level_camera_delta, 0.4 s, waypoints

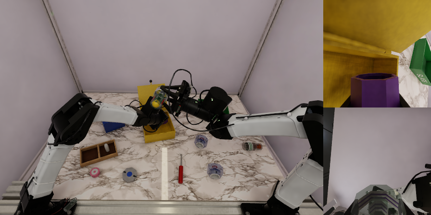R 9 317 453, -91 -22 34, -18 97 15, 50. L 23 588 595, 44 64 63, 66 -71 25, 46. Camera 643, 1 65 76, 100 -2 0

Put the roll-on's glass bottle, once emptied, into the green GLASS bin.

R500500500501500501457 L496500503499498504521
